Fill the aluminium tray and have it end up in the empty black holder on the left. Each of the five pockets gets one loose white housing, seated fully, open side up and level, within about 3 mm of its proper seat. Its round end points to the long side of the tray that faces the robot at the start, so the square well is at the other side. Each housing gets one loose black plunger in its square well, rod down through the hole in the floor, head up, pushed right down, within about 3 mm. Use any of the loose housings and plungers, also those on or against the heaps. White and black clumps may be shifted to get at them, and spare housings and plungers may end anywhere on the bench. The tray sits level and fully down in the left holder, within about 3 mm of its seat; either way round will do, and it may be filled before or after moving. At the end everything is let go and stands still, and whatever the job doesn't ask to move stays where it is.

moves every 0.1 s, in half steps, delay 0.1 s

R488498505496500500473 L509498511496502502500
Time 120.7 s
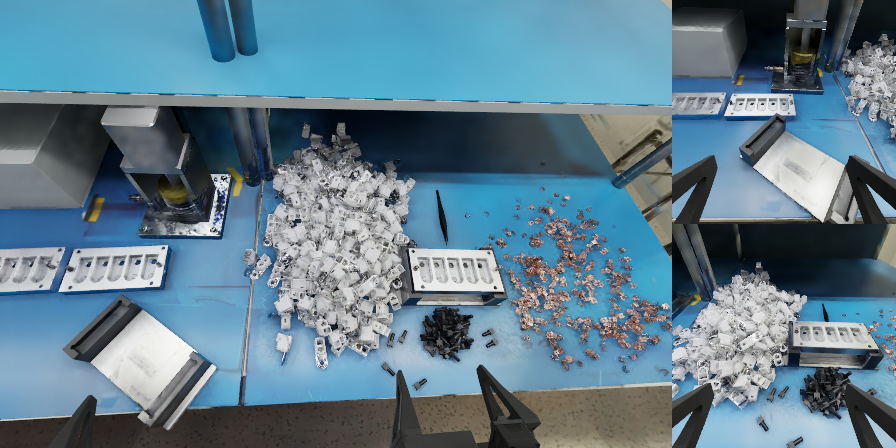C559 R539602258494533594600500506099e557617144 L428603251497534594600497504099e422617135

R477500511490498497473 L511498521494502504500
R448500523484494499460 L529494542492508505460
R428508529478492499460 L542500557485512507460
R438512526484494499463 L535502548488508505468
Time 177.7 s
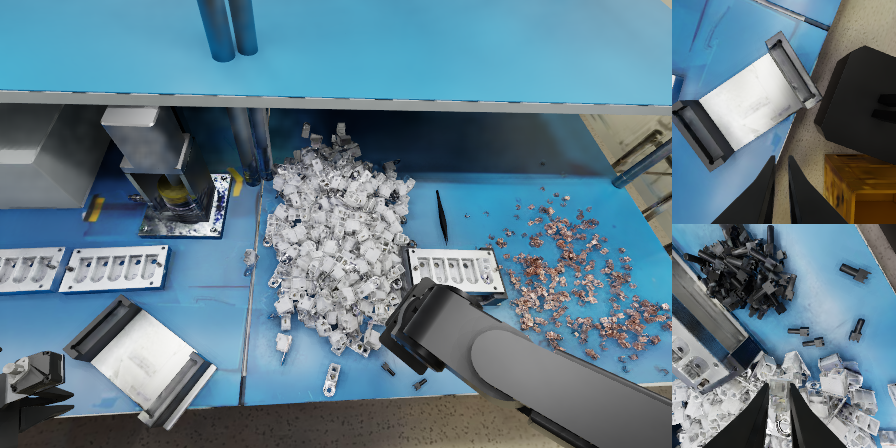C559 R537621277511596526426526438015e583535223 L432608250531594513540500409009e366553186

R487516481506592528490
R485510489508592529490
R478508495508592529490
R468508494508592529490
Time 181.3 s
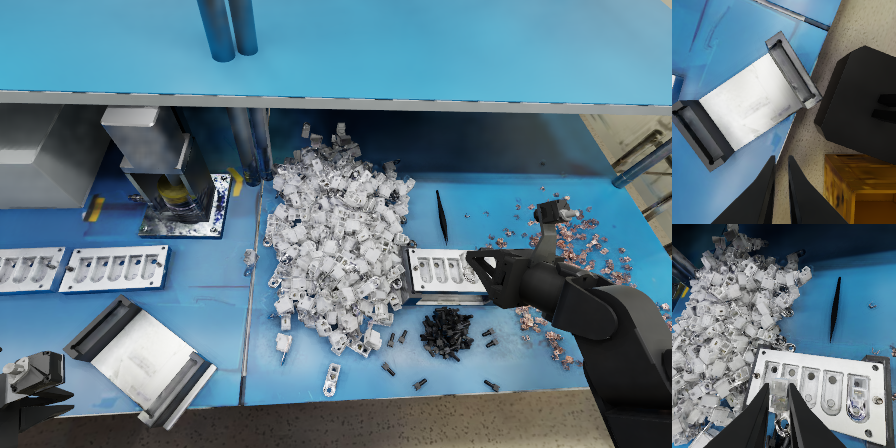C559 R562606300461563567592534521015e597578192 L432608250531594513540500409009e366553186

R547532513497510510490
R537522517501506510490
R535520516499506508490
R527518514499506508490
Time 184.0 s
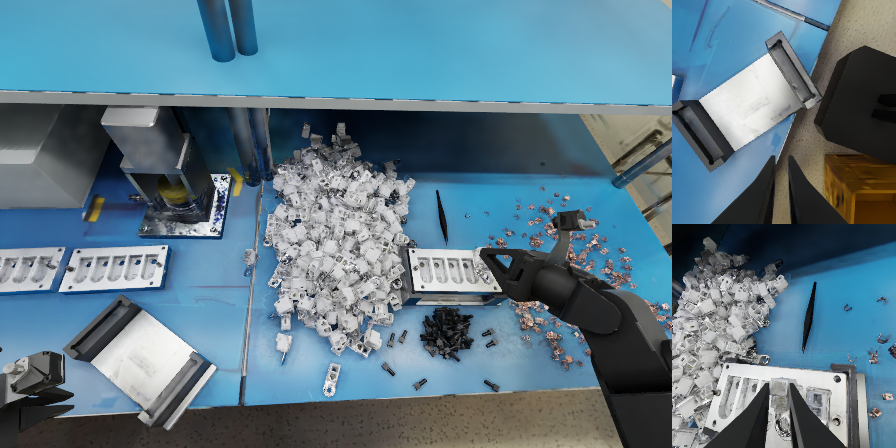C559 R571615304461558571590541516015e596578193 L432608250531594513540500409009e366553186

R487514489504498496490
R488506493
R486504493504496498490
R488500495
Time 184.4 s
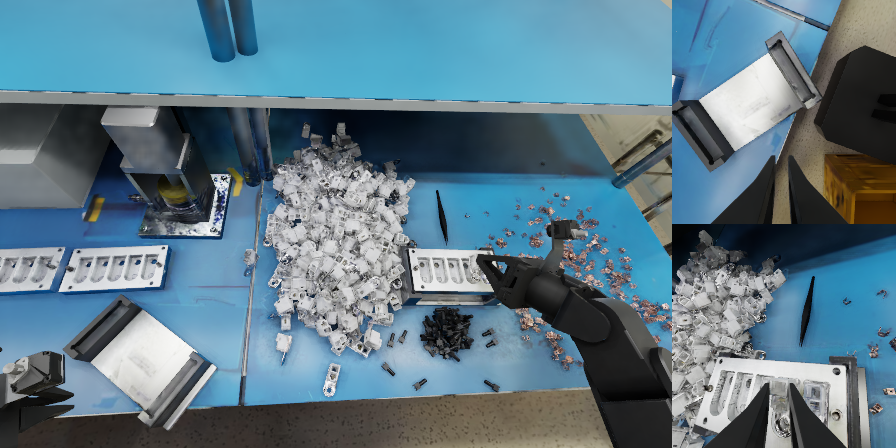C559 R570617304462557573590539517015e596580192 L432608250531594513540500409009e366553186

R492504493
R492502493
R492500495
R492500495
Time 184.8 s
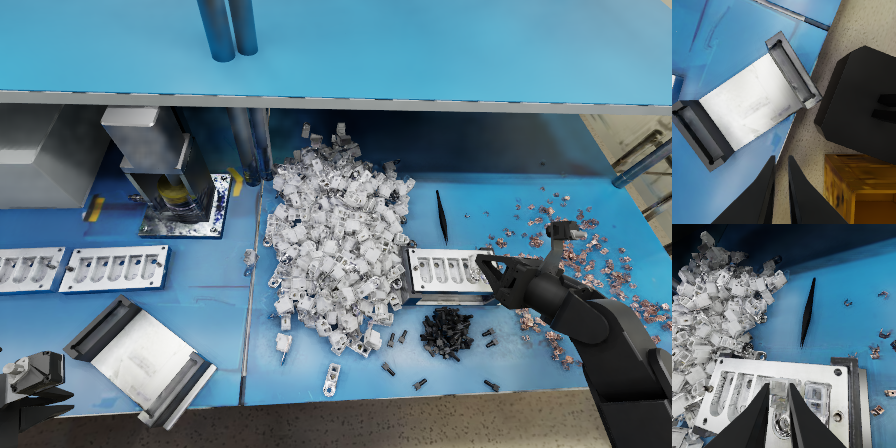C559 R570617304461557573590539517015e596580192 L432608250531594513540500409009e366553186

R492500495
R494500496
hold
hold
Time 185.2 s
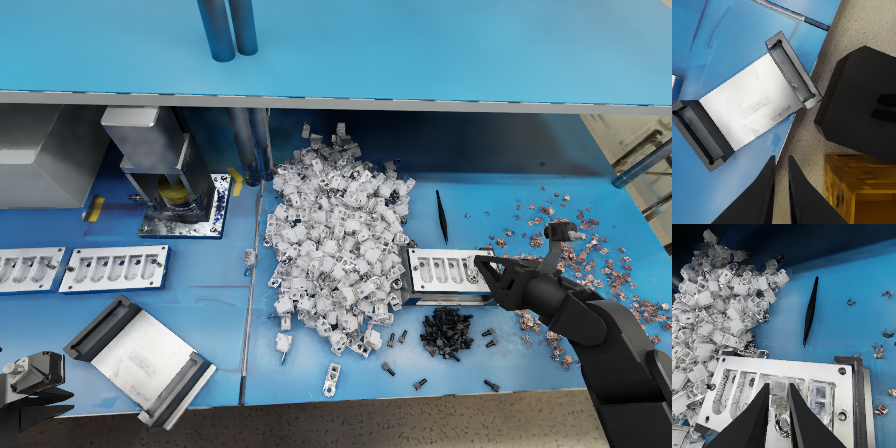C559 R569617303461557572590539518015e596580192 L432608250531594513540500409009e366553186

hold
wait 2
R502504500
R502506500
R502510498
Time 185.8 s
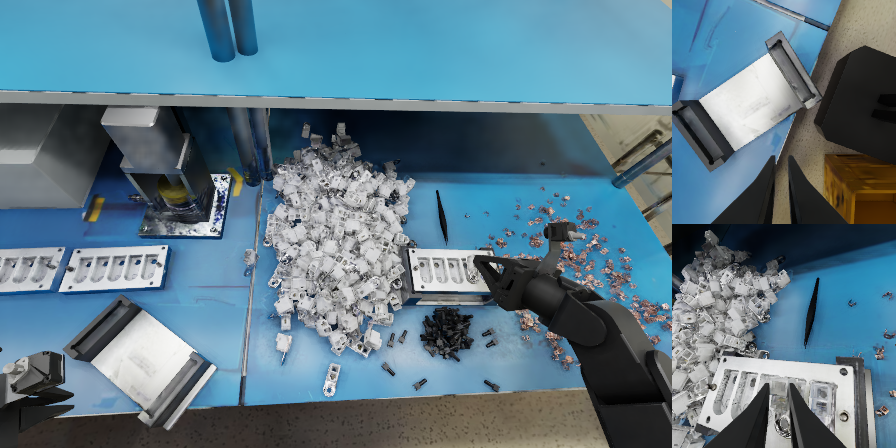C559 R569617303461556573590538519015e596580191 L432608250531594513540500409009e366553186

R504512498
R502518498
R502518498
R504522498
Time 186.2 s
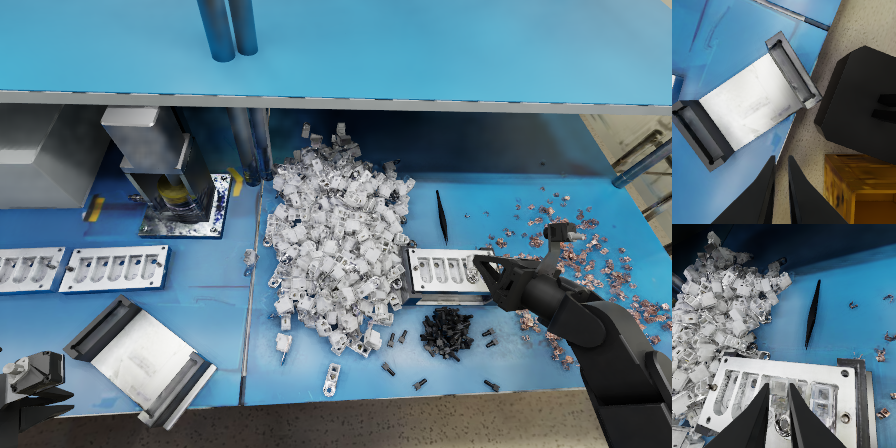C559 R569617303461555574590538520015e596580191 L432608250531594513540500409009e366553186

R504528498
R504528498
R502524500
R500520500
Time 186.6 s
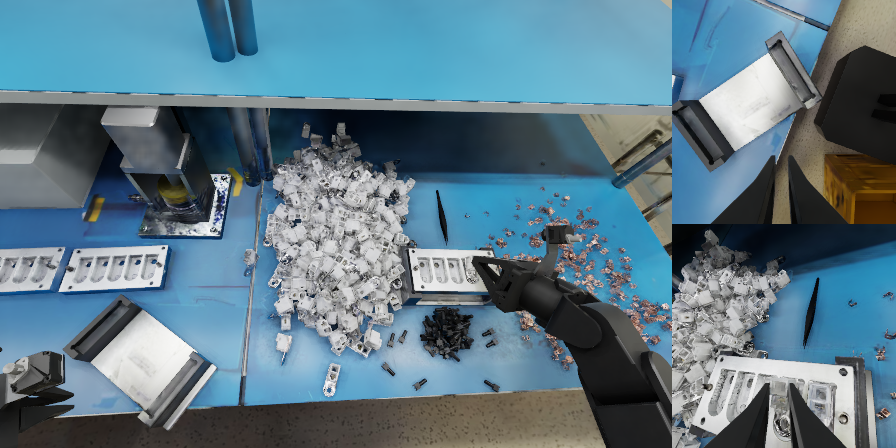C559 R569619303461555574590538520015e596581192 L432608250531594513540500409009e366553186

R500518500
R500514500
R500514500
R500514500
R500514500
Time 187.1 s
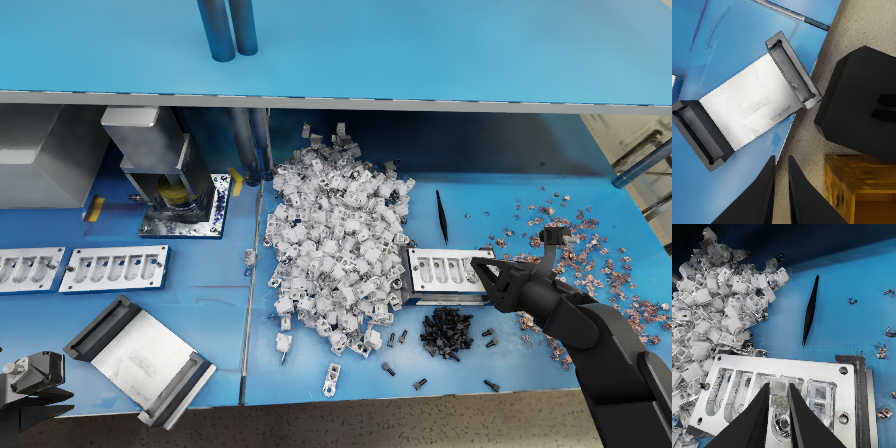C559 R569620303461556573590538519015e595581192 L432608250531594513540500409009e366553186

R502508500
R502504500
R502504500
R500504500
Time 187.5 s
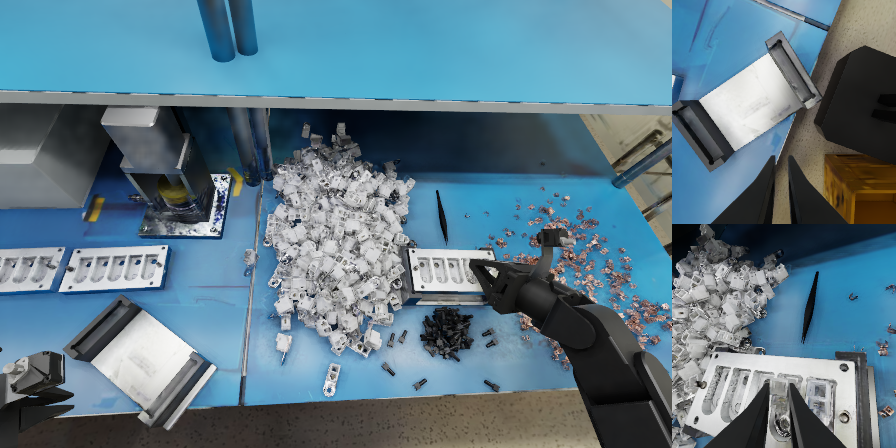C559 R569621303461556573590538519015e595581192 L432608250531594513540500409009e366553186

hold
R500500500
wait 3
R502498498
R504498498
R504496496
R504496496
R506494496
R504494496
R504494496502500500514
R506494496502500500506
R504494496
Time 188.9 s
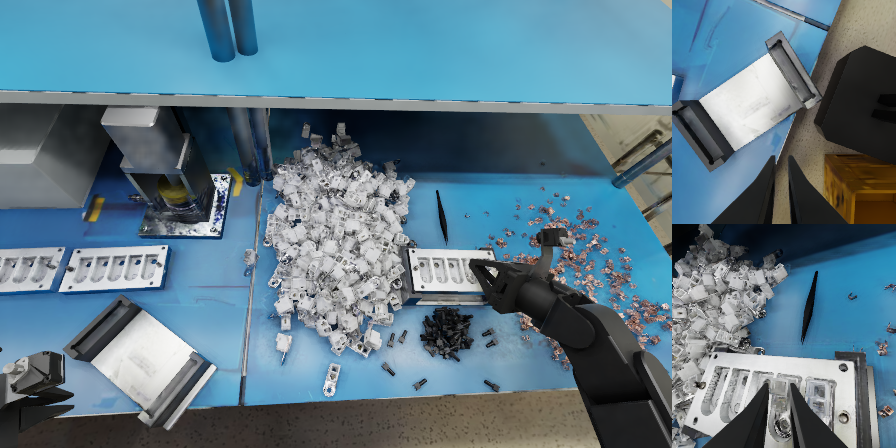C559 R569622303461556573590538519022e595581192 L432608250531594513540500409009e366553186

R504494498
R500492500
R500492500
R500492500
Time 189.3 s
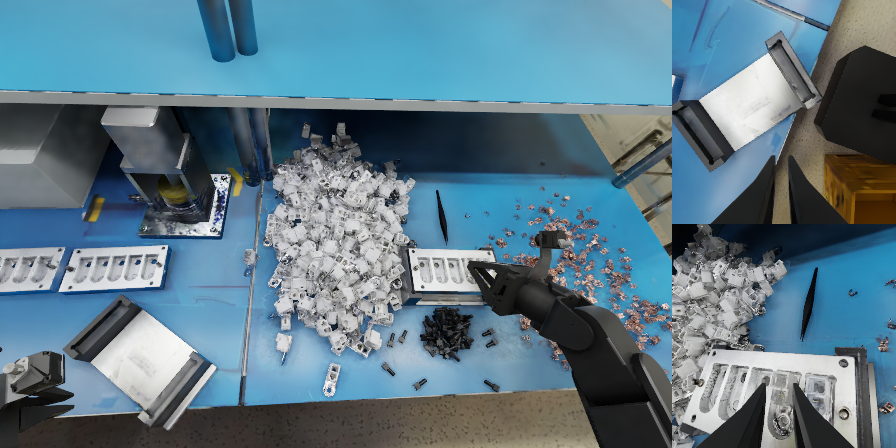C559 R569622302461557572590539519020e595581192 L432608250531594513540500409009e366553186

R502490502
R506486504
R506482502
R506476504
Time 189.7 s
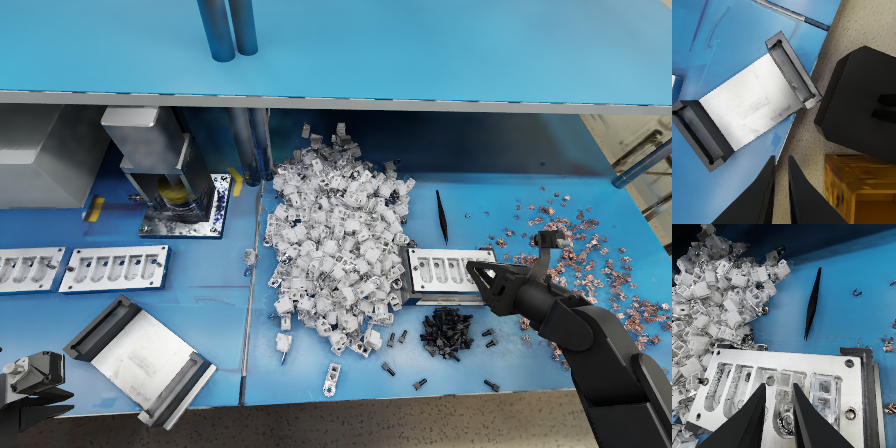C559 R568621302460557572590539519020e595581191 L432608250531594513540500409009e366553186

R508476505
R508480505
R510478505
R508476503
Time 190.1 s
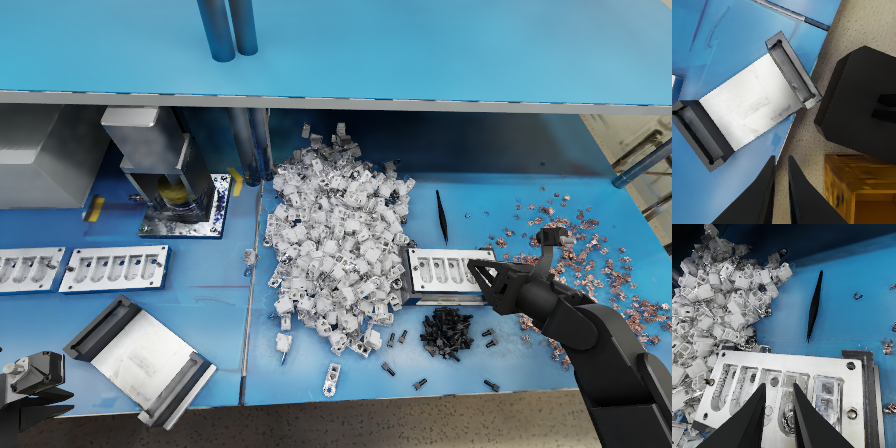C559 R568619302460557572590539519020e596581191 L432608250531594513540500409009e366553186

R496470498
R487468489502502498500
R462474475500504494506
R446480466499506492506
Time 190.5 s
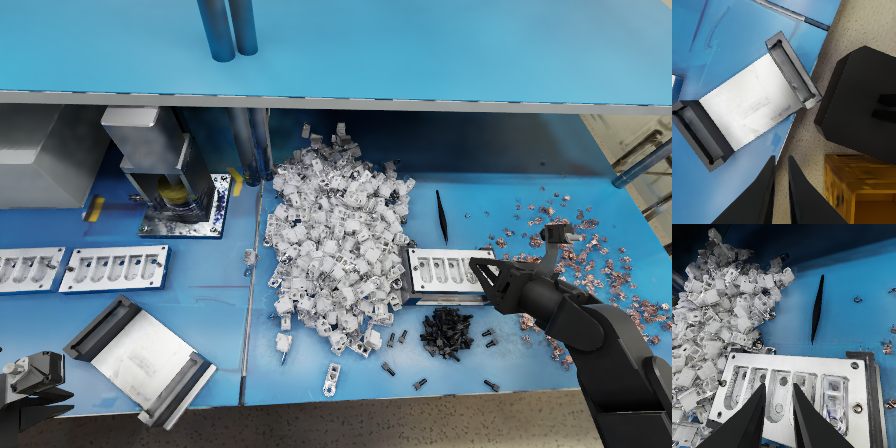C559 R566616301463558573591538516021e596582189 L432608250531594513540500409009e366553186

R430480461499506490509
R424482461499508490506
R420486471500502494500
R412494468498500494500
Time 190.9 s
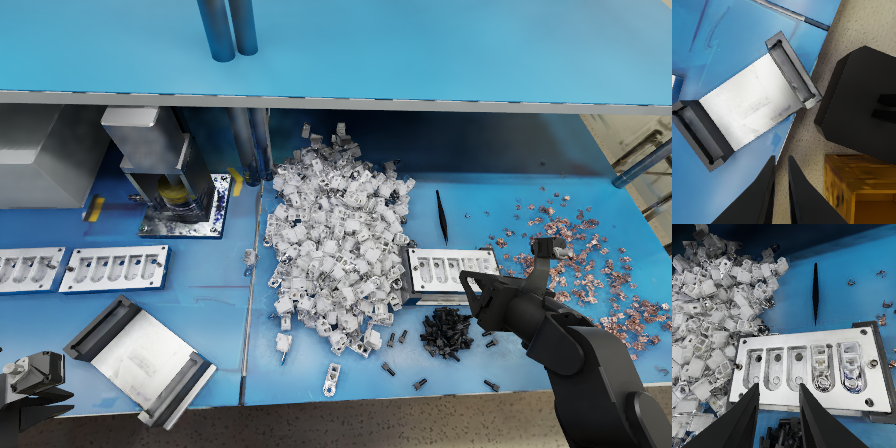C559 R559614293475563573595531505030e595586185 L432608250531594513540500409009e366553186

R420504463495508490500
R422502465496504494500
R414502464498500496500
R424504463499508490500e450536505
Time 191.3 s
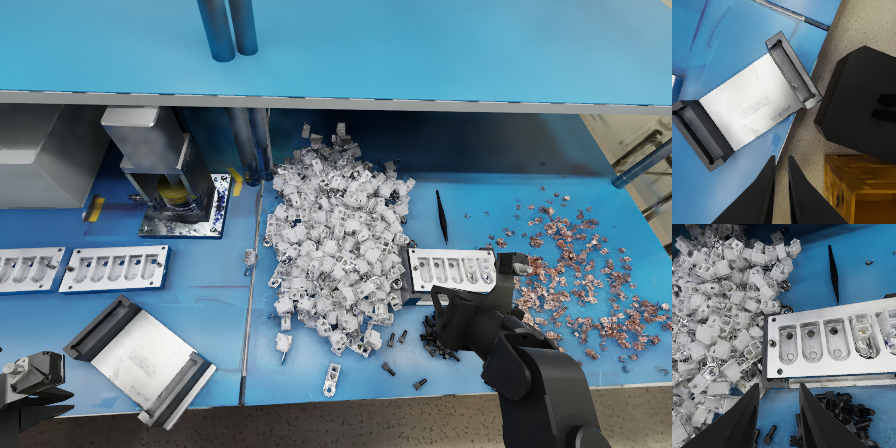C559 R548614287485567573597525497030e590591185 L432608250531594513540500409009e366553186

R426506467496504494500e452532505
R412510464496504498500
R426508463499510490500
R424508467498504494500
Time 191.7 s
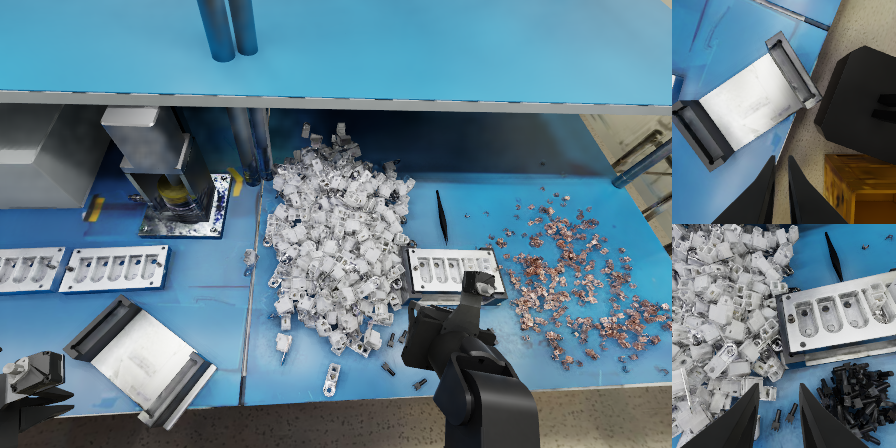C559 R538615280499570572598516485030e580597186 L432608250531594513540500409009e366553186

R420510465496504494500
R428510463497510490500
R424508469498504494500
R422508471500504494500
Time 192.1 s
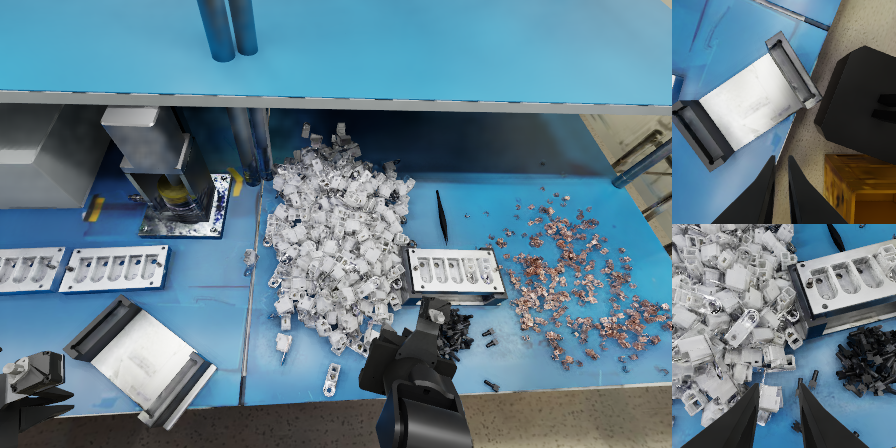C559 R525619272508572569597510479030e571600189 L432608250531594513540500409009e366553186

R432506469501510490500
R432510473499506492500
R439516482499504492500
R459518487499506492500
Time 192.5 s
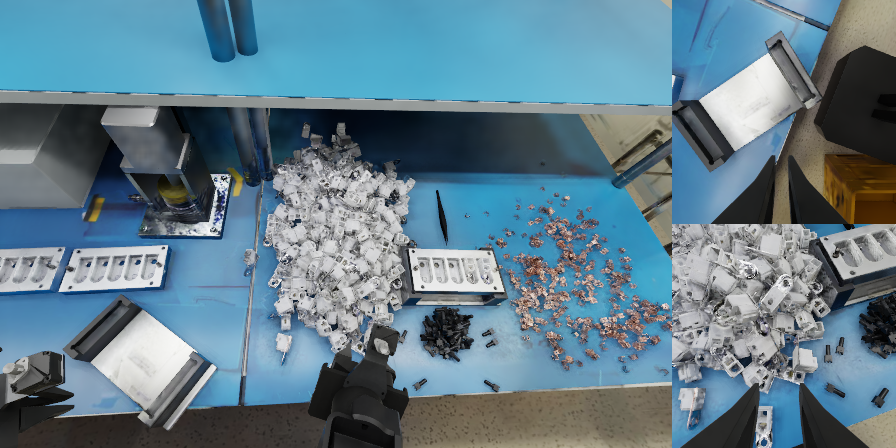C559 R515620265517570569596505472030e562602191 L432608250531594513540500409009e366553186

R459520487496504494500
R466512492498504494500e455516491
R474514496e459520483
R480528493
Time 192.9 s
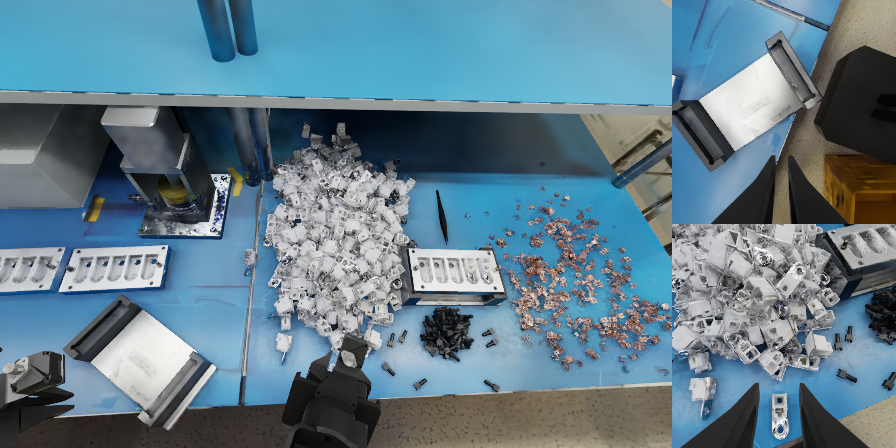C559 R510621263520569569595502470030e556604191 L432608250531594513540500409009e366553186

R492530493
R494524498
R490518497
R492522497
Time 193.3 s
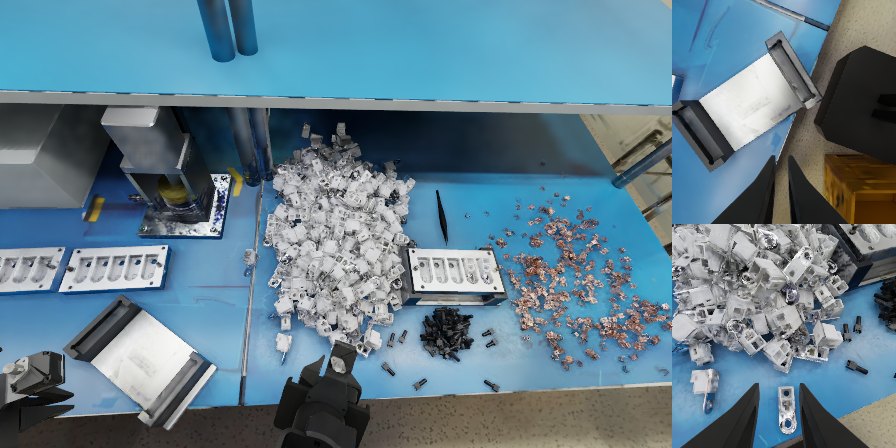C559 R508624262521570569595501470030e552606188 L432608250531594513540500409009e366553186

R494524500e479512483
R498520500e479512483
R496514498
R498506502
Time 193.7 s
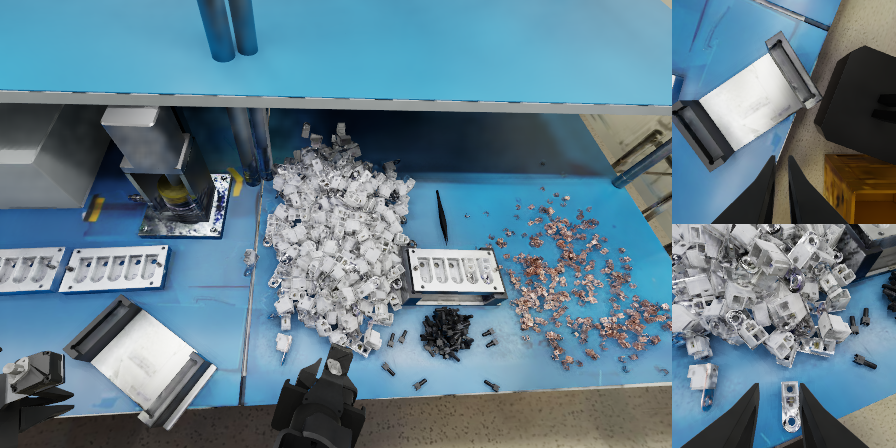C559 R507627262520571568595502470030e551608186 L432608250531594513540500409009e366553186

R500504504
R500504504
R498504504
hold
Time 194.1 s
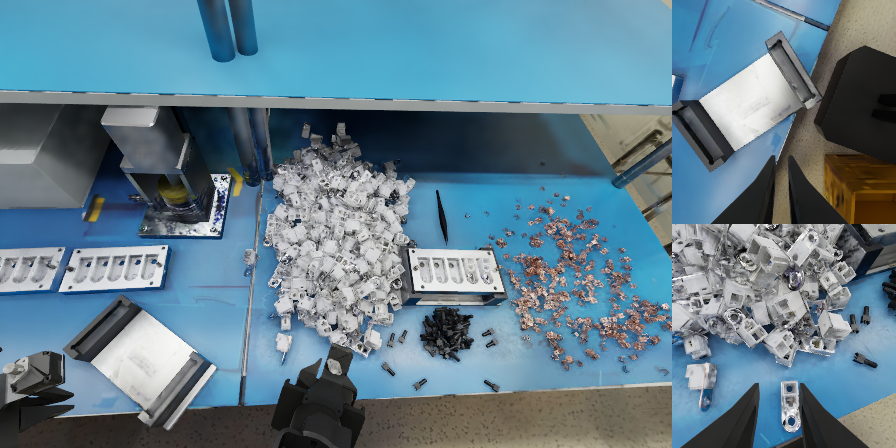C559 R507628262521571567595501469030e550608186 L432608250531594513540500409009e366553186

hold
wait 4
R504500500
R508502501500498498500
R512508499500496498500
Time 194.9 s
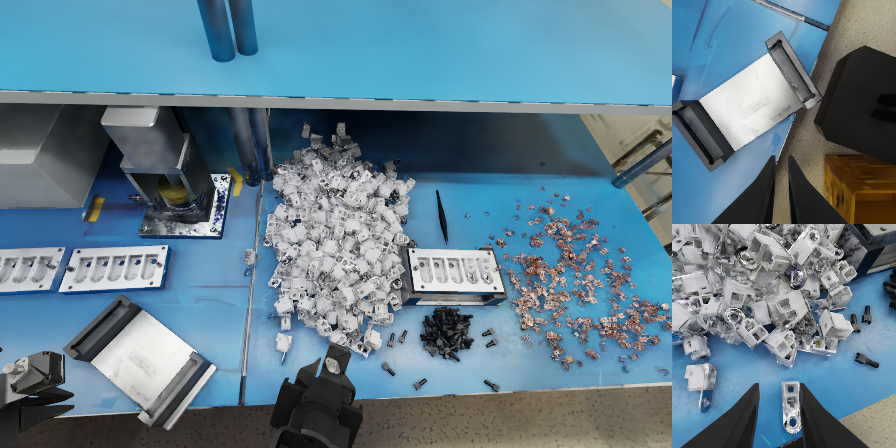C559 R507628262521571568595501469030e550608185 L432608250531594513540500409009e366553186

R516514497500494500500
R519522491498494500500
R527522490500496498500
R518518493
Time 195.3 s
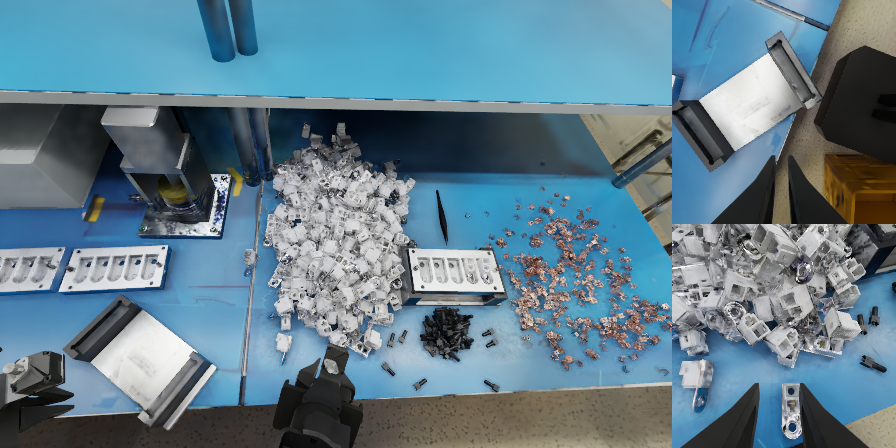C559 R508631262519570569596500473030e551609184 L432608250531594513540500409009e366553186

R510516495
R508516497
R508518495
R509518493
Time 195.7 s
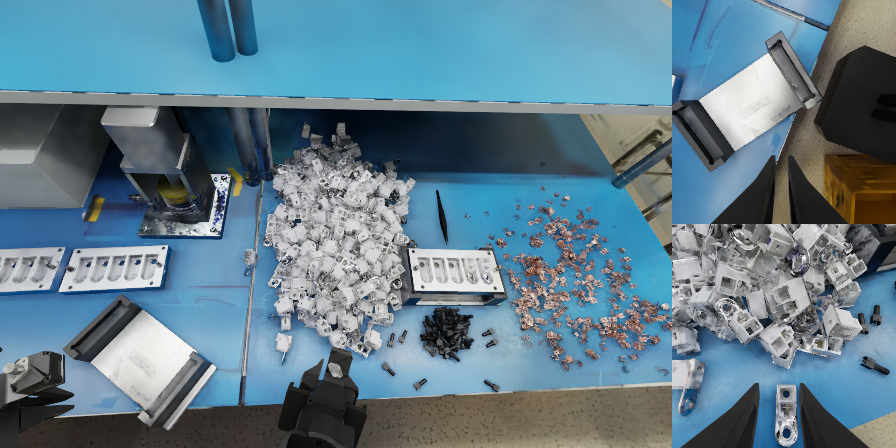C559 R508633262518569570597501474030e552609182 L432608250531594513540500409009e366553186

R509518493
R508514495
R508512495
R508510495496500500478
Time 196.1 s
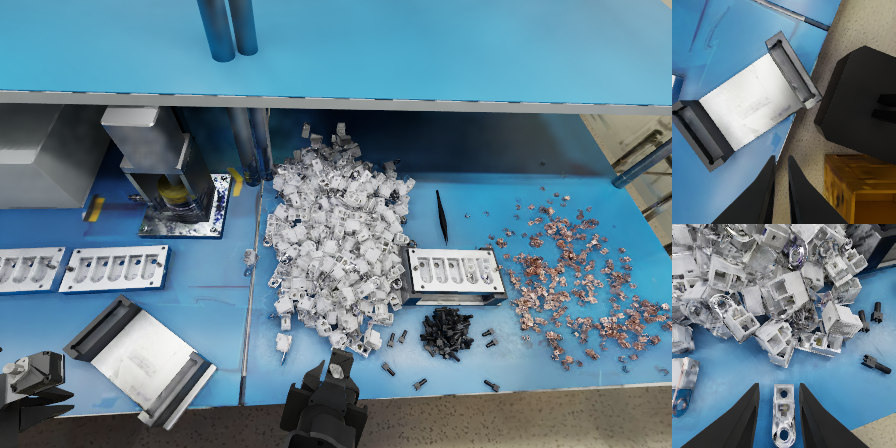C559 R509634262518569570597501474030e552610181 L432608250531594513540500409009e366553186

R506510494496500500478
R506508496498500500490
R504508496498500500495
R504508496498500500495
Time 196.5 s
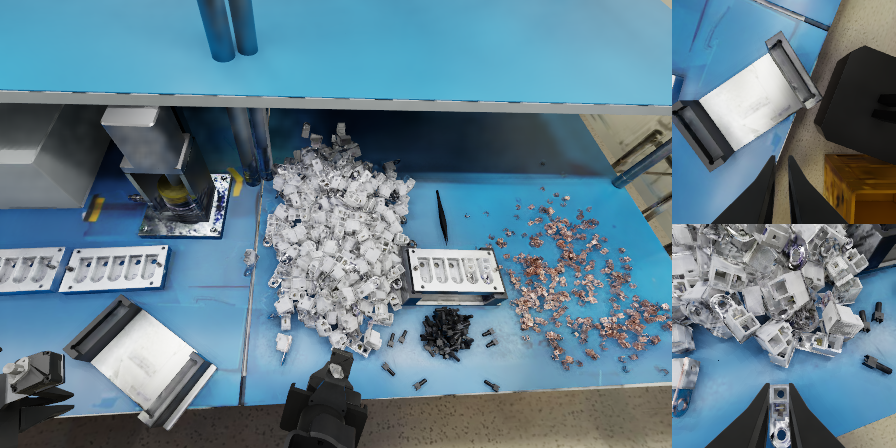C559 R509634262518569570597501474014e552610181 L432608250531594513540500409009e366553186

R504508496498500500495
R504502496
R504496494
R506480494
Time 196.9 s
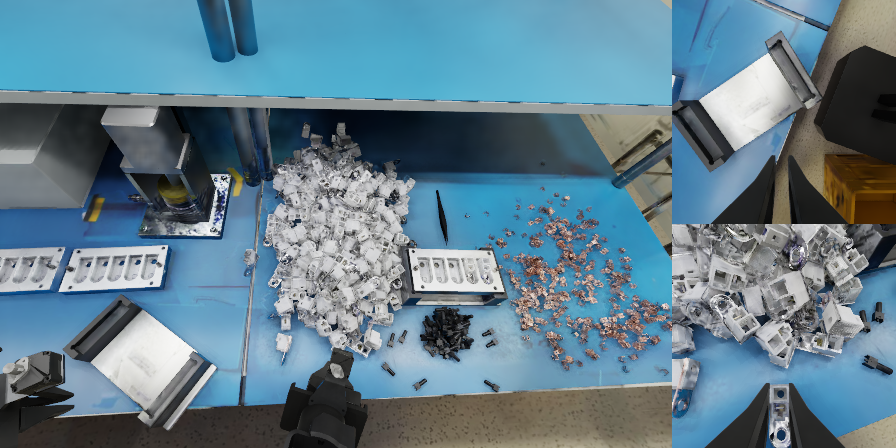C559 R509634262518570569597501474014e553610181 L432608250531594513540500409009e366553186

R508466497
R518448501504496498490
R522432503508494499490
R537416520514492499490
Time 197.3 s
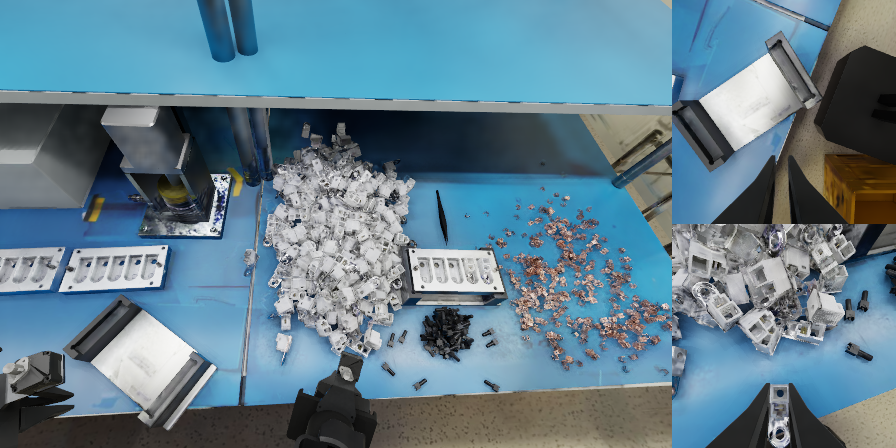C559 R513631259519574565596499473013e558608182 L432608250531594513540500409009e366553186

R542416531516488501490
R551426540514490501490e557476512
R557432546514492501490e554476508
R545442541512496503490
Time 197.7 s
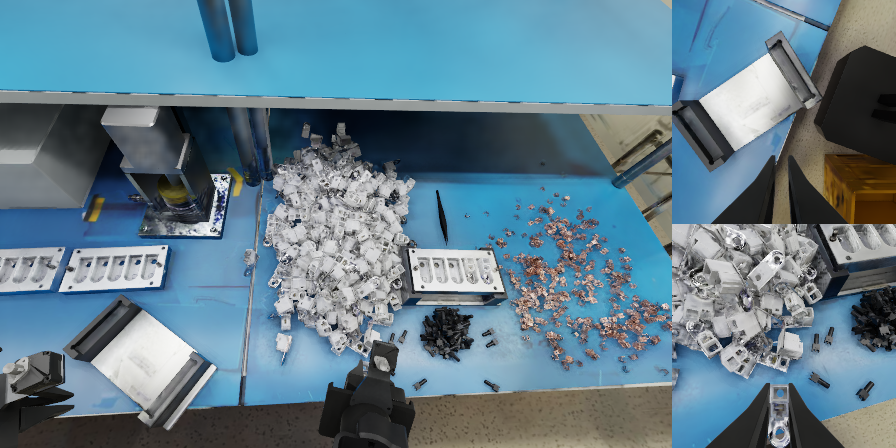C559 R521623263514572568598499480013e567605183 L432608250531594513540500409009e366553186

R549442545514496501490
R547448551514492501490
R549450545514494499490
R551452548512496499490
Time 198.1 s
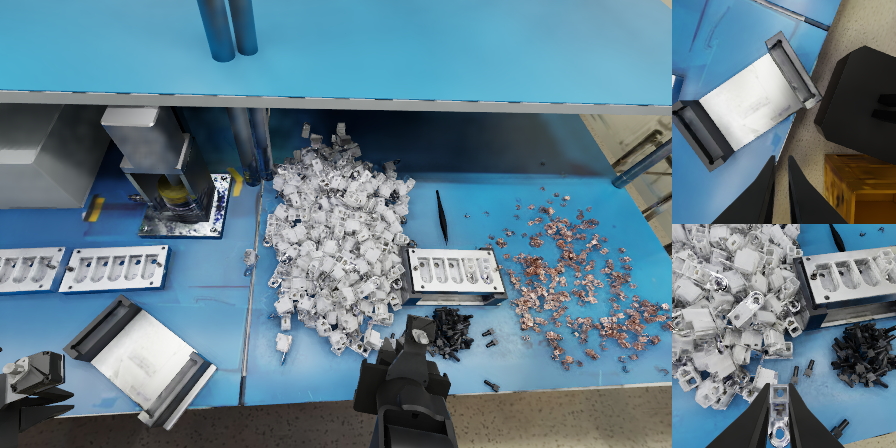C559 R532618271511569572599501485013e575601184 L432608250531594513540500409009e366553186

R551458553510494499490
R551460551510496499490
R561468554510498497490
R558474556510496497490
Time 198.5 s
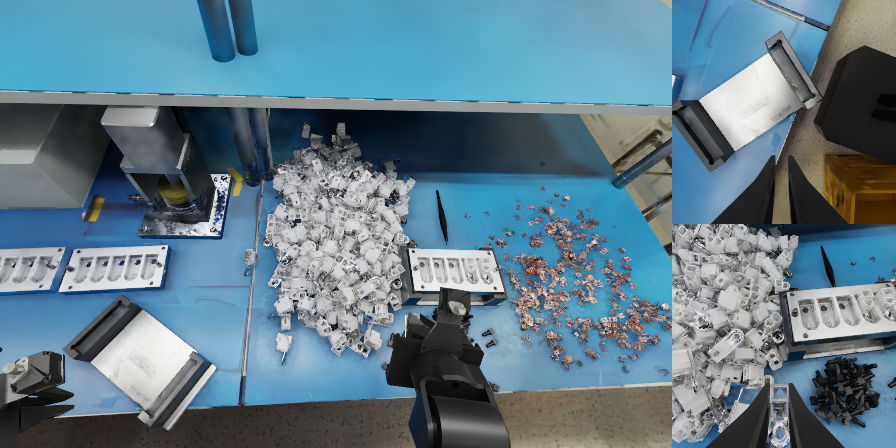C559 R538614278506566575600502491013e581597185 L432608250531594513540500409009e366553186

R559474552508500497490
R561474554508500497490
R558476558508496497490
R557480552506498496490
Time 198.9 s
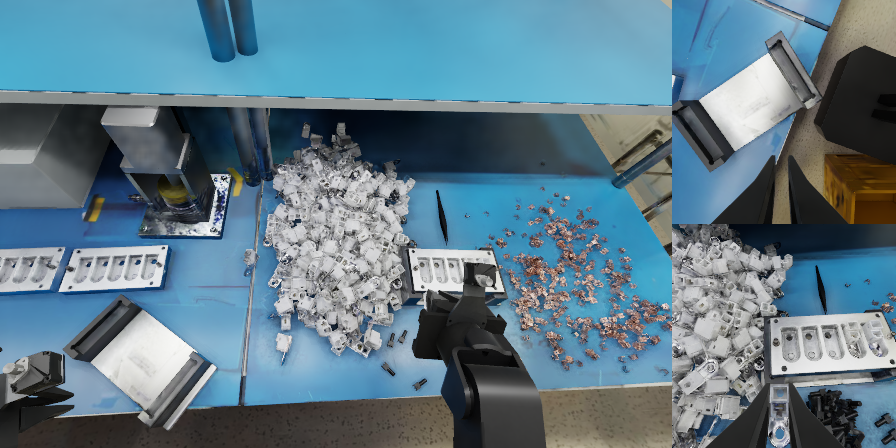C559 R546612287502563578600502496013e585593187 L432608250531594513540500409009e366553186

R563480554508500497490
R557484554508498497490
R559486550506500496490
R553488544506500496490
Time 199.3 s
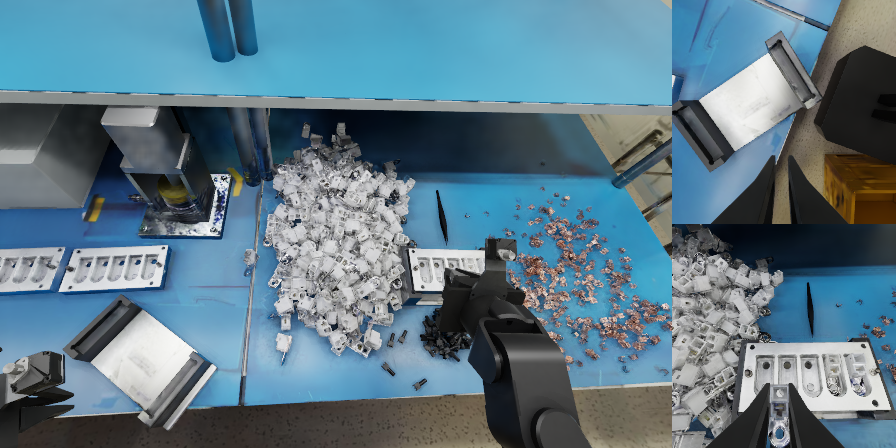C559 R556612297500560580600501500013e589589189 L432608250531594513540500409009e366553186

R542490537506500496490
R534492530
R530488526
R526482524
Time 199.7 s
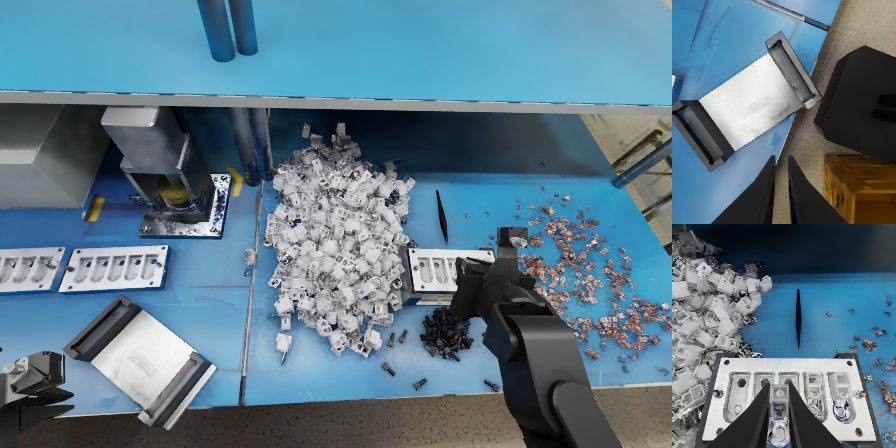C559 R561614301499560580600500501013e590587191 L432608250531594513540500409009e366553186

R519486519
R513490517
R511494515
R505490514
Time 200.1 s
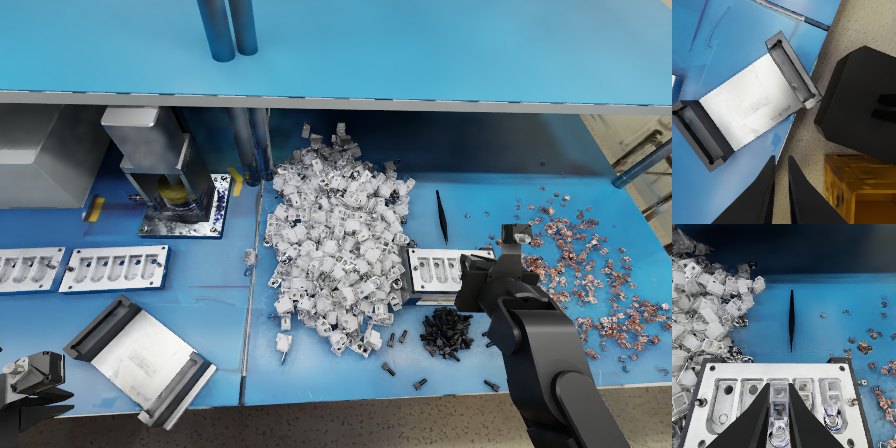C559 R563616302500560580600499500013e590586192 L432608250531594513540500409009e366553186

R499488512
R493488512
R495486512
R497486510
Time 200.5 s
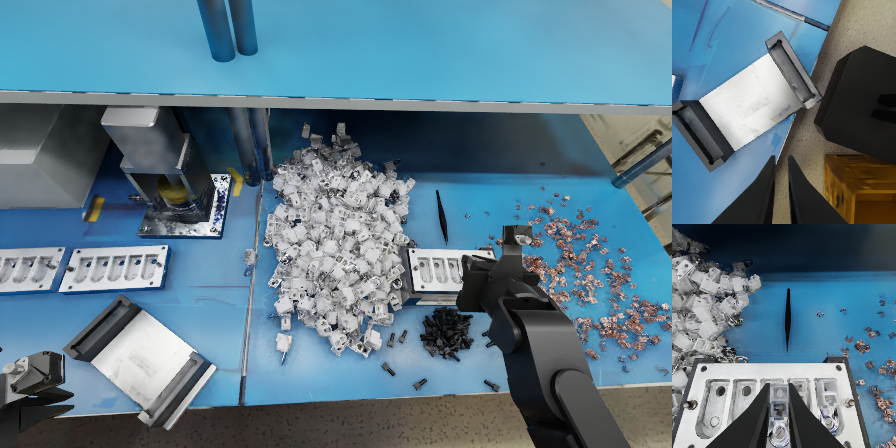C559 R564617303501559580600499499013e590586192 L432608250531594513540500409009e366553186

R495484510
R495484510
R495482510
R495482510
R495484510
R496490506
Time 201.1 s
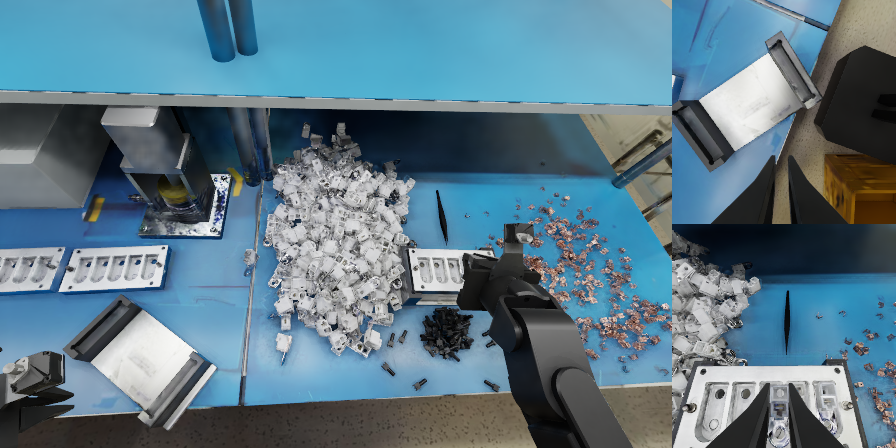C559 R564615304501558581600499499013e590586192 L432608250531594513540500409009e366553186

R496498502e494508498
R496500500
hold
R496506498
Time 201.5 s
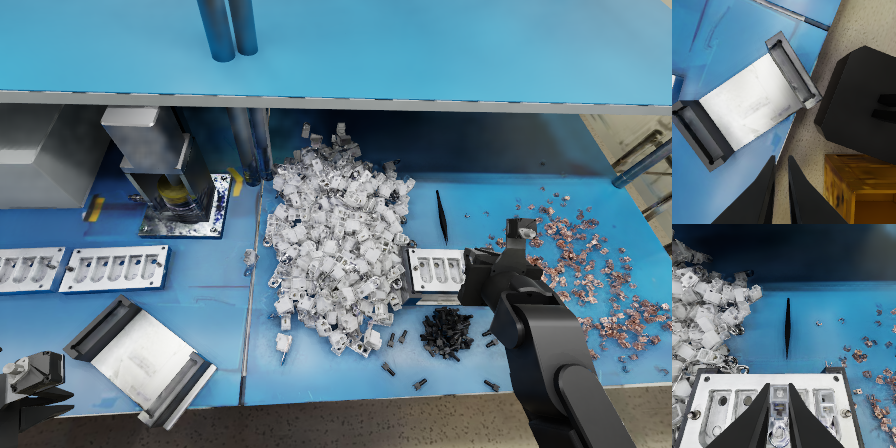C559 R564614304501557582600499500013e589586192 L432608250531594513540500409009e366553186

R496504498
R498504498
R500504498
R502504498
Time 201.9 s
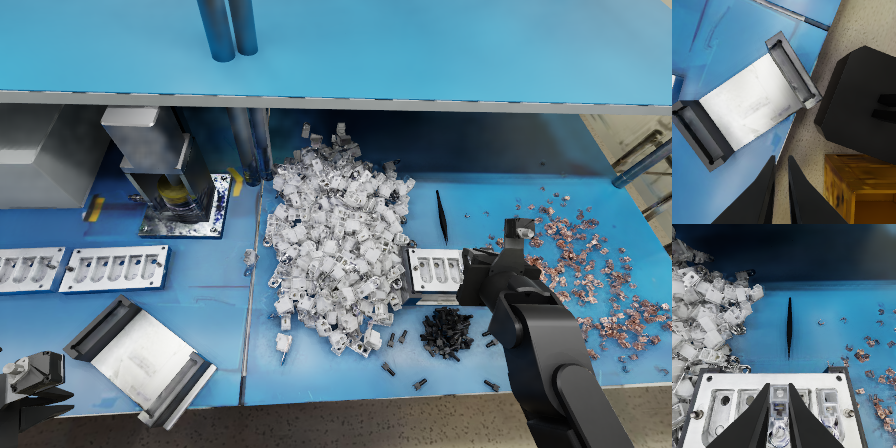C559 R564614304501557582600499500013e589586192 L432608250531594513540500409009e366553186

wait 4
R500502500
R500504500
R498510500500498502490
R496516498
